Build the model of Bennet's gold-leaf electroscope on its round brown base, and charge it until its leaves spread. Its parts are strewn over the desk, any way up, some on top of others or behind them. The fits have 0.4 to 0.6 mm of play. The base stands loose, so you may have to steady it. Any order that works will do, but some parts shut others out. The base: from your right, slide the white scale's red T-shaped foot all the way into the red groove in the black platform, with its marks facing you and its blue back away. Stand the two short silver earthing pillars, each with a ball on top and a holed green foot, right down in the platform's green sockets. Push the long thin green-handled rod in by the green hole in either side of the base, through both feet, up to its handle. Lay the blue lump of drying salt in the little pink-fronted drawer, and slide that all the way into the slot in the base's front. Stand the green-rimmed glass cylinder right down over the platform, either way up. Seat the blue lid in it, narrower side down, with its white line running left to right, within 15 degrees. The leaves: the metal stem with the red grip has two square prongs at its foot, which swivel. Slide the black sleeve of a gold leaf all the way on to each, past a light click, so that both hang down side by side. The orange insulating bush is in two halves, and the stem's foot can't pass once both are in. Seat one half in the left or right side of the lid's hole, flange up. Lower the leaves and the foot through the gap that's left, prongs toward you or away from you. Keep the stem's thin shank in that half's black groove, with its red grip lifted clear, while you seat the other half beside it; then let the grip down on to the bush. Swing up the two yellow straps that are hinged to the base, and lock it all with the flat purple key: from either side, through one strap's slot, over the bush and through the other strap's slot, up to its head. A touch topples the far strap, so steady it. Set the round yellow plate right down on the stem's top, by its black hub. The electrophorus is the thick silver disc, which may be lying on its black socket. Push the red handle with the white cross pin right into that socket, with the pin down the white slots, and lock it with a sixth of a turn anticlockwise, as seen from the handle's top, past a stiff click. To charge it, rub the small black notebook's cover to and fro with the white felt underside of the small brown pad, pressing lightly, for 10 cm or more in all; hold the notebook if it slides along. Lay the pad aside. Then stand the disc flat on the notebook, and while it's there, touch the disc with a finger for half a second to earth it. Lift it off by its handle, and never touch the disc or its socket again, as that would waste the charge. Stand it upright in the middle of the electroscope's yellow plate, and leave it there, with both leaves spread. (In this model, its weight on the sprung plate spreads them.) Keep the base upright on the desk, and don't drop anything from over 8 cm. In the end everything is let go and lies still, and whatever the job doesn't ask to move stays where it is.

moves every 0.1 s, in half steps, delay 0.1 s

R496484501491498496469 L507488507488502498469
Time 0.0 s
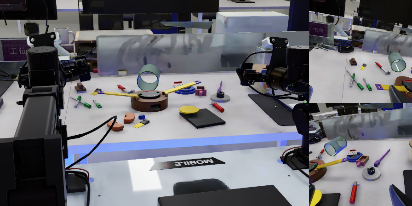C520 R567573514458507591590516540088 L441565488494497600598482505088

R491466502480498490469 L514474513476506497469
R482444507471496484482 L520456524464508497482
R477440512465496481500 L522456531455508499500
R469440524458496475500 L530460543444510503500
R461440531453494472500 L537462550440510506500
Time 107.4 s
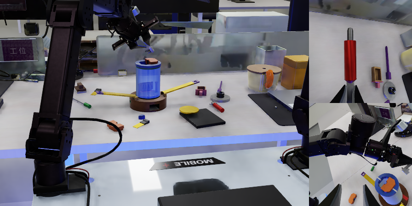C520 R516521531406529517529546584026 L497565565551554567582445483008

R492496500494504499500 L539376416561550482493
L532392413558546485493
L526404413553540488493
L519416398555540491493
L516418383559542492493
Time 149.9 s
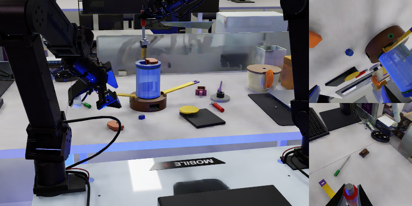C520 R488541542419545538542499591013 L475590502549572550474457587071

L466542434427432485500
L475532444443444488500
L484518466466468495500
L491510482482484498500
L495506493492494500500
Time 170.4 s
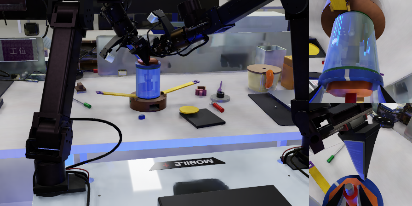C520 R491567542417542538541499591013 L492573541547586519464499593062

R500520500
R502520500
R502520500
R502520500
R502520500497502495490
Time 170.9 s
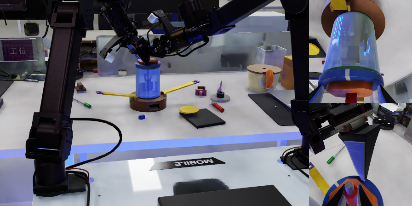C520 R491567542417540538541498591013 L492573540547586519464499593062

R502520500497502495490
R502520500497502495490
R502520500497502495490
R502520500497502495516
R502520500497502495516
R502518498497502495512
R500496498
R500492500
R500492500
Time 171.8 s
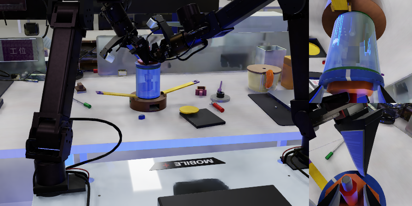C520 R491571542418543538541499591027 L492573540547586519464499593062

R500494500
R500494500
R500494500
R500496500
hold
hold
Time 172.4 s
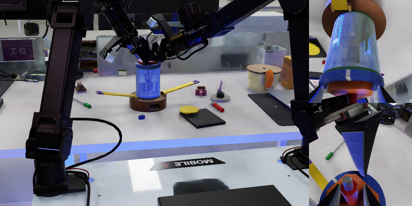C520 R491571542418543538541499591027 L492573540547586519464499593062

hold
R516488493500500500508 L491484496
R531480486500500500508 L483470492
R554482484502494490505 L469454490
R571494490502488480500 L461444490504500501500
R586540518503468456500 L436474483502500509500
R594578541503448435500 L419508477499500514500
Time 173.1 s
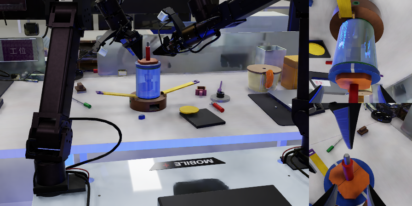C520 R502566541420548535537494593035 L486569538544588517463501593062

R603602547498434438500 L404544468496500520500
R606606532490428451500 L401560464498500522500
R609582518482426476500 L412556460500502520500
R611562506479426494500 L424548462501502516500
R591538494478442508500 L439536469502502513500
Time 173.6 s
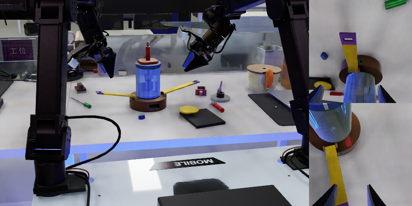C520 R526584554434575498487491599035 L465582526530595509462503593062

R569522483481456514500 L452530474502502511500
R531504480487474512500 L473512491505502507500
R508498481492488509500 L487496503507502504500
R497496485495496505500 L496488509508500500500
R496498489493500505500 L498490508506500499500
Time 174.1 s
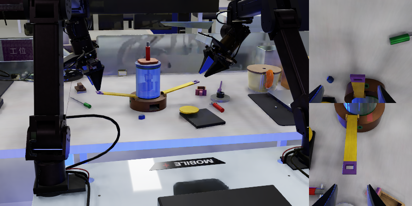C520 R538588554433571478465496594035 L457588521524597507463503593062

R496498489493500503500 L498490508
R496498491493500503500 L498490508
R497500493 L500492508
R499500496 L501494506
L499496504
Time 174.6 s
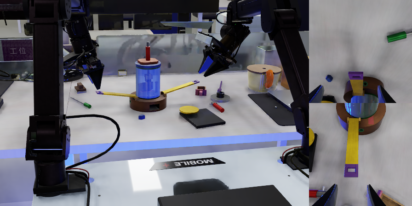C520 R538588553432570476465497594035 L457587522524597508464501593062

hold
hold
hold
hold
R495506497 L502508500500500500474
R491510496 L504516501500500500474
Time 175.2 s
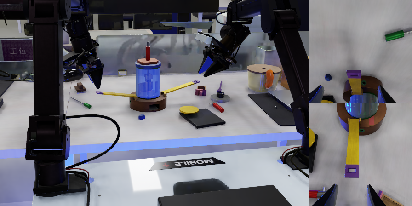C520 R537588553432569476465498594035 L457587522524597509464500593057

R485516493 L505522503500500500485
R483514494 L507524506
R484512497 L507524506
R486506497 L508524502
R490504498 L506520501
